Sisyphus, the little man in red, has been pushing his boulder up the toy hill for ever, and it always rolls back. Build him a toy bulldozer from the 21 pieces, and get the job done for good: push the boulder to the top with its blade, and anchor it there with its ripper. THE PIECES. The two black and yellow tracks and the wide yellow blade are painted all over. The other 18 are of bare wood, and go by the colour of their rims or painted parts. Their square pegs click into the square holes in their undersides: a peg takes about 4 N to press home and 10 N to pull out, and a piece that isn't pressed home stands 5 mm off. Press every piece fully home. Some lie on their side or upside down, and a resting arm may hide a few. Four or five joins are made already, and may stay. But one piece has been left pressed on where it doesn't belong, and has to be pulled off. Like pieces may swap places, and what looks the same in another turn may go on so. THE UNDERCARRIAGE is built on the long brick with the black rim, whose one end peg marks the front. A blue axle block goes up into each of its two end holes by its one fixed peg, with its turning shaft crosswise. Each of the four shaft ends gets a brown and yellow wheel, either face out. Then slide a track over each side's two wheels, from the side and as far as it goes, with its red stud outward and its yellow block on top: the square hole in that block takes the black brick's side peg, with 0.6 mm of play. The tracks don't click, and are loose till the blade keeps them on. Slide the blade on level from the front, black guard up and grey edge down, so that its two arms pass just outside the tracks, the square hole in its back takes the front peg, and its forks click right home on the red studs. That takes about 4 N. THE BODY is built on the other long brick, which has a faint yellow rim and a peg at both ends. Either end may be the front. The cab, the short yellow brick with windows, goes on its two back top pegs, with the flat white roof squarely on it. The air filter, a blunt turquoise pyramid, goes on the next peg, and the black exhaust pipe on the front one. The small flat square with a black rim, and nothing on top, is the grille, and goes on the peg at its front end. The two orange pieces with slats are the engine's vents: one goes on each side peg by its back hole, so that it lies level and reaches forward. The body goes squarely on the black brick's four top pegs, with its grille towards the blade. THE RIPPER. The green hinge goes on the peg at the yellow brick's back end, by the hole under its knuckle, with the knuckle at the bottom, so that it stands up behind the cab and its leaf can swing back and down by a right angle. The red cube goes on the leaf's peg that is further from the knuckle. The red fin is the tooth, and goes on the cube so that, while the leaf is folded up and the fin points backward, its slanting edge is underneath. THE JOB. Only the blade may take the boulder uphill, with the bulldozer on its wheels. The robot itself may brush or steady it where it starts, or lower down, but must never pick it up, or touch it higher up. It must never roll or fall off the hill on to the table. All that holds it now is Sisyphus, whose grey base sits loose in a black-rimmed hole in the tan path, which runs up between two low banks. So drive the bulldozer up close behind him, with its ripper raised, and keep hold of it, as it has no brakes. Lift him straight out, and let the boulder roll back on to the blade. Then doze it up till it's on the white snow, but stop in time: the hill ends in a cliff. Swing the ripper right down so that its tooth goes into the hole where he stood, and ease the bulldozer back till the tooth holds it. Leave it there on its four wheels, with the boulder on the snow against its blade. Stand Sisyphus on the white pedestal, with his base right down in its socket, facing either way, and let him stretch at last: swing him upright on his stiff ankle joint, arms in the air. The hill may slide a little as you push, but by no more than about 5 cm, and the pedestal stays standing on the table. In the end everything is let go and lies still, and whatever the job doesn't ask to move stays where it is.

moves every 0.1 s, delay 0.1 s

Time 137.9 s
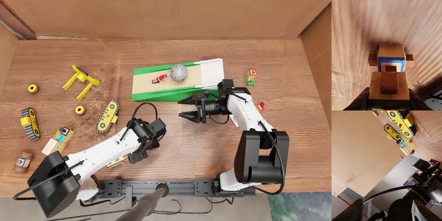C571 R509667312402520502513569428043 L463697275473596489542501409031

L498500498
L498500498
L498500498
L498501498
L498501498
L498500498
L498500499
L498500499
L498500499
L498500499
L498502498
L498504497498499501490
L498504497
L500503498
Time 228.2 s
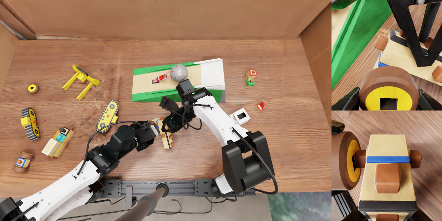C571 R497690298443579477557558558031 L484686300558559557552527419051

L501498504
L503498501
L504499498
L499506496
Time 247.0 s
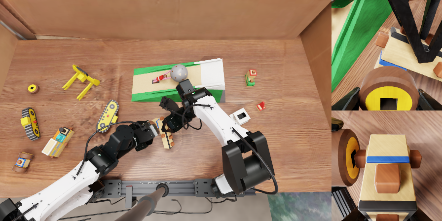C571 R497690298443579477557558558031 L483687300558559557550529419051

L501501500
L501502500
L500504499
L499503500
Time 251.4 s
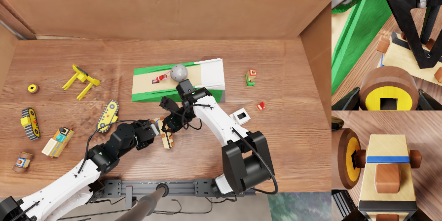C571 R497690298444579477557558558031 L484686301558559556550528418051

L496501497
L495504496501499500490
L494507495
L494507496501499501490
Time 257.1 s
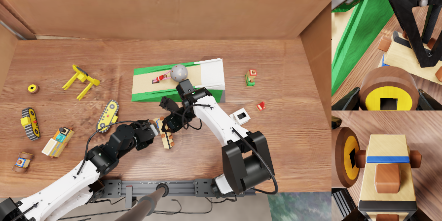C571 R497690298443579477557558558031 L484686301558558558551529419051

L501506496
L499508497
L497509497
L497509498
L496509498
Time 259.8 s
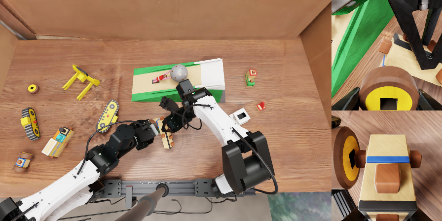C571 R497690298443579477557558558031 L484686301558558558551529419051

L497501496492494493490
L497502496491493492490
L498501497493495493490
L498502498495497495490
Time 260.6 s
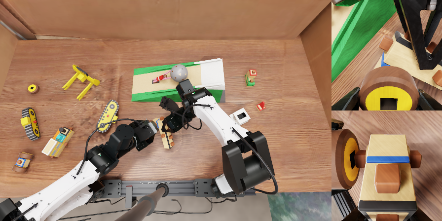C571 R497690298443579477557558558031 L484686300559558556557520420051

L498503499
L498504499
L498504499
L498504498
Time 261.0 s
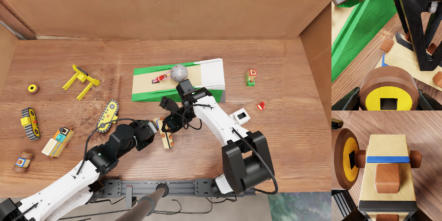C571 R497690298443579477557558558031 L484686300559558556557519420051

L498504498
L498504498
L498504498
L498504498
L498503499
hold
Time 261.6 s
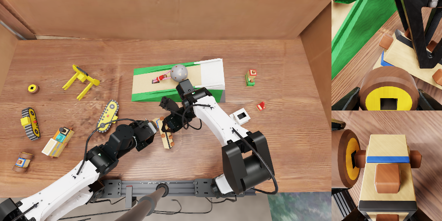C571 R497690298443579477557558558031 L484687300559558556557519420051

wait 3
R499499499 L500499500
L501498500
R499499499499500501490
R498498498 L501498500
R498498498 L501498501
R498498498 L500497502501499500490
R497497498498499502490 L501498501
R497497497 L500498501
R496497498 L501499500500500500490
R496497499 L501500499
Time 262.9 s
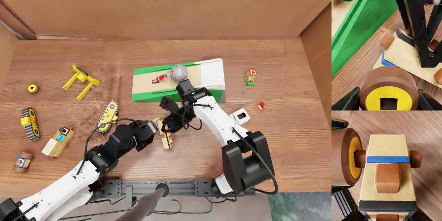C571 R497690298443579476557558558031 L483687300559558556558518420051

R496497499 L501499499
R496497499499499503490 L502497500501501499490
R496497499499499503490 L501498500501500500490
R496497499499499503490 L500499500
R496497499
R496497499
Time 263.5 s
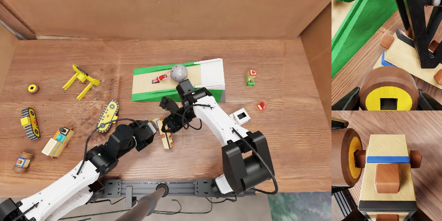C571 R497690298443579476556558558031 L484687300559558556558518420051

R496497499
R497497499
hold
hold
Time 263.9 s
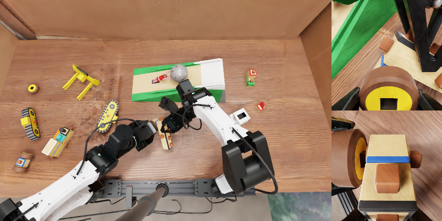C571 R496689297441577475554560558031 L484686300559558556558518420051

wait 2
R496495497499499502490 L500502499499500502490
R492491493498498505490 L500504500498499502490
R489487490497497508490 L499506501498498503490
R485482487496496511490 L499507502497498504490
R482478485496495514490 L499509503497498503490
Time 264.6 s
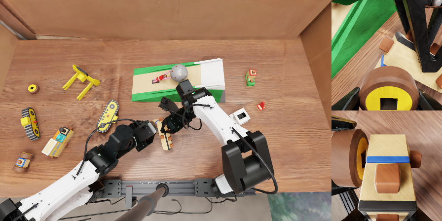C571 R496689296441576474554561557031 L484687300560558556557518420051

R478475483496495516490 L498510504498498502490
R479475484496495516490 L498508504496498503490
R479475485496495516490 L499507503494499505490
R479475485496495516490 L499506504495497506490
R479476486497495516490 L499506505497494507490
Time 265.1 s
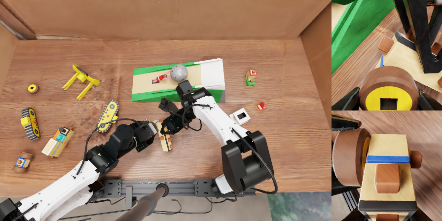C571 R496689295441576472554562557031 L484687299559560554556517419051

R480476487497495516490 L499506505501494504490
R480476487497495516490 L498505506503493502490
R480476487498495516490 L497506506501496501490
R479475487497496516490 L496507505498498502490
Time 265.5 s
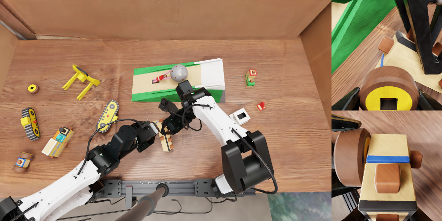C571 R496689295442576472554562557031 L484687299557561555558519421051

R483480491498497513490 L497506505498499502490
R486484494499498511490 L499504505
R489488497500499509490 L499503506499499501490
R491490499500499507490 L499502506
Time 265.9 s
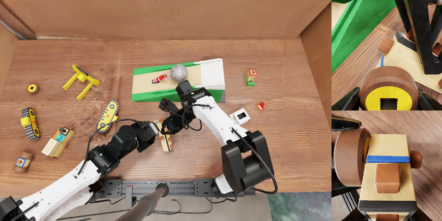C571 R496689295442576472554562557031 L484687299557561555558518420051

R493492499500500505490 L499501506
R495494501501500504490 L500501506
R496496502501500504490 L500500506500499501490
R498498503501500502490 L500499506
R499499504502501501490 L500498506
R500500505 L500497506501499500490
R500500505 L500497506
R500500504 L500498506
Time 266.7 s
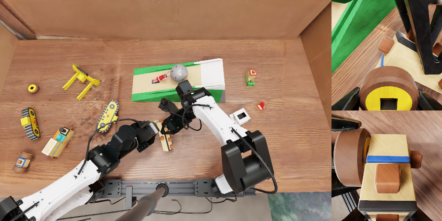C571 R496689295442576473554562557031 L484687299557561555558518421051

R500500504 L500498505
R500500504 L500498505
R501500504 L500498505
R501500504 L500498505
R500500504 L500498505
R500500503 L500498505
R501500503 L501498504
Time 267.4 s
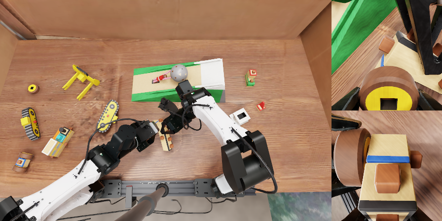C571 R496689296441576473554561558031 L484687300557561556558518421051

R501500503 L501498503
R501500503 L501497503
R501500502 L501497503
R501499502 L501497503
R501499502 L501497503
R501500502 L501497503
R501500502 L501497503
R501499502 L501497503
R500499502 L500497503
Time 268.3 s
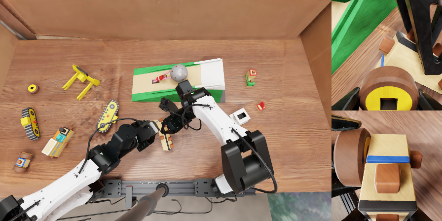C571 R496689296442577473554561558031 L484688300557561555558518421051

L500497502
L500497502
L500497502500499500514
L500497502500499500514
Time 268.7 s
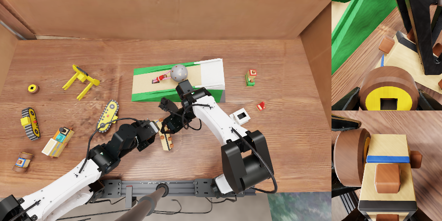C571 R496689296442577474554561558031 L484688300557561555558518421051

L500497502501499500512
R502500502 L501496501
R502501502 L501496500
R502501501 L502496500
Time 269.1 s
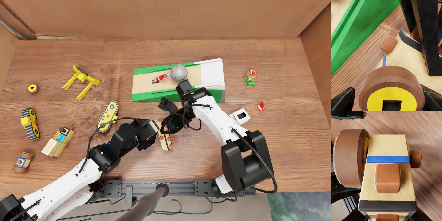C571 R495689296440576473553562557031 L484688301556561556559519421063

R502501501 L502496500
R502501501 L502496499
R502501501 L502496499
R501501501 L502496499
R501501501 L502496499
R502501501 L502496499
R502501500 L502496499
R502501500 L502496499
R502501500 L502496499
R502501500 L502496500
R502501500 L502496500
R502501500 L502496500
R502501500 L502496500
R502501500 L501492499
R502501500 L499489498502500497500
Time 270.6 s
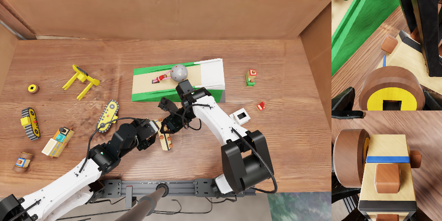C571 R495689296440576473553562558031 L484688301555561556559519422063

L497487496502500497500
L495489494
L492492491
L492491490
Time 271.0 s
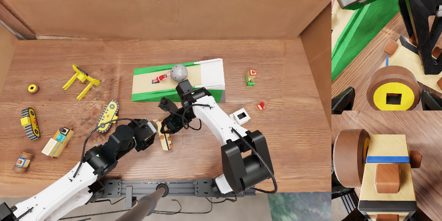C571 R496689296441576474553562558031 L482684299556559557559519422063

L492488491
L493487493501500499500
L495486495
L496486497502500498500
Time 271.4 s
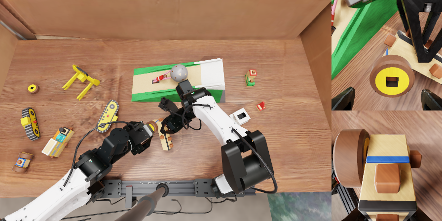C571 R496689296441576474553561558031 L480681296556559557559520422063

L497489497
L497492497
L497499498
L498503499499500501500
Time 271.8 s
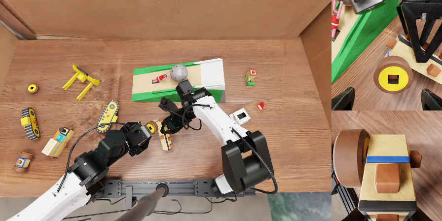C571 R496689296441576474553561558031 L478677295557558558559520422063

L498508499
L498511498497500502500
L497514498496500503500
L497515497496500503500
L497514498496500503500
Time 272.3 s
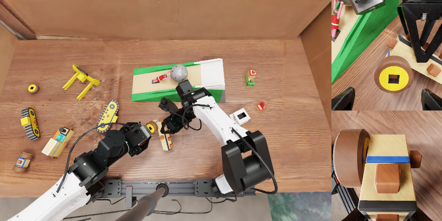C571 R496689296441576474553561558031 L478677295557558558559520422063

L498513498497500502500
L498512498497500502500
L497512498497500502500
L498511498497500502500
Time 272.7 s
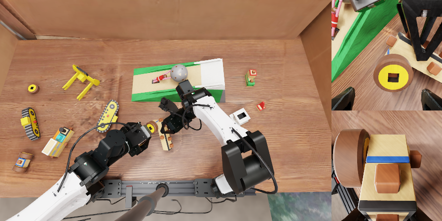C571 R496689296441576474554561558031 L478678295556559558559520422063

L498512498497500502500
L498511498497500502500
L498511498497500502500
L498511498497500502500
L498510498498500502500
L498510498
L497510498
L497510498
L498510497
L498510498
L497510498
R500493505502501500490 L497505503498498501508
R502486510504502501490 L496500509498496500508
R506479515504505501490 L492497518498492500500
R509474519504506501490 L490493524498489499500
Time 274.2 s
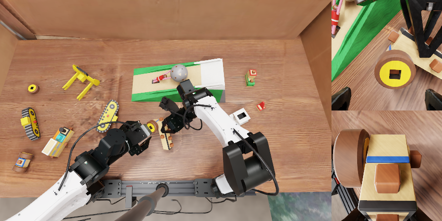C571 R497688297440576476554561558031 L478678296555560559561520423071

R511471521504507501490 L485494530497485499500
R513471521503507501490 L481496534496483498500
R512475518503506501490 L477497537496481498500
R509478516503505501490 L476497537496480498500
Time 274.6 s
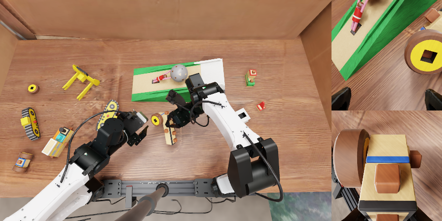C571 R501681302438576482559560554031 L473676306546561565572518433071

R505483511503503501490 L481497529497484498500
R503485509503502501490 L479498529498484497500
R502486508503501501490 L476499531498483497500
R501487508503501501490 L478500528498485498500
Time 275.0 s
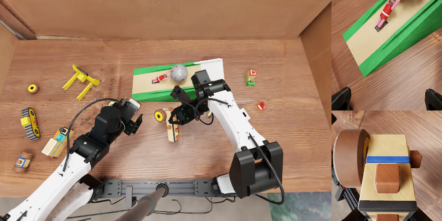C571 R504678304437576485561560551031 L466674316535562570583515446071

R500494505501500501490 L476500528498484498500
R499500502499500500490 L473500530498483497500
R499502500498499500490 L474501527498484497500
R499502500 L472502527498484497500
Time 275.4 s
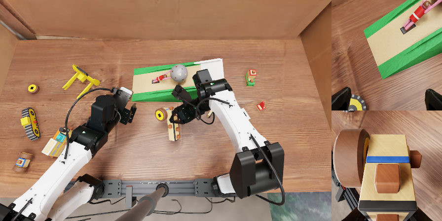C571 R505677304437576485561560551031 L458674326524563574591513460071

R499502501 L469502527498483497500
R499502500 L471502526498484498500
R499502500 L469503525498484498500
L466504525498484497500
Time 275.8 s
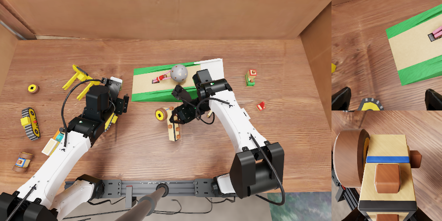C571 R505677304437576485561560551031 L449673334513564576596511474071

R499502501 L467505523498484497500
R499502500 L466506522499484497500
R499502501 L464506522499484497500
R499502502 L464507520499484498500
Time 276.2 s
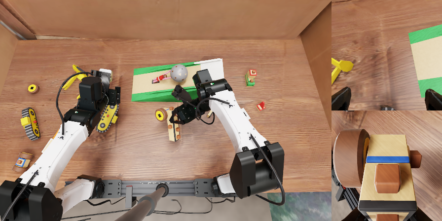C571 R505677304437576485561560551031 L439674341502565576599509490071

R499502501 L462508519499484498500
R499502501 L461508519499484497500
R499502501 L461508518499484497500
R499502501 L460509516499484497500
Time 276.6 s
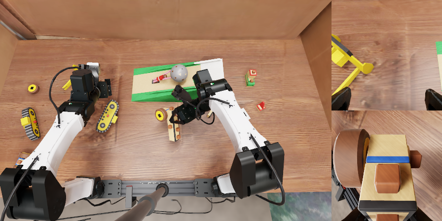C571 R505677304437576485561560551031 L427675348491566575600507506071

R499502502 L459510515499484498500
R499501502 L460510513499485498500
R499500502 L459511512499484498500
R499498503 L458512511499484497500
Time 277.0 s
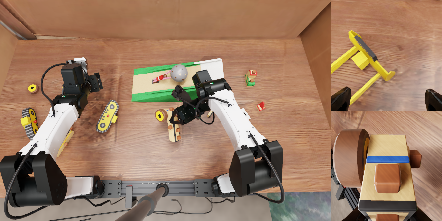C571 R505678303438576484561561550031 L414677352481567572598505521071

R498498503 L459512509499485498500
R498498503 L458513507500485498500
R499498503 L457514506500484498500
R498498503 L459514505499485498500
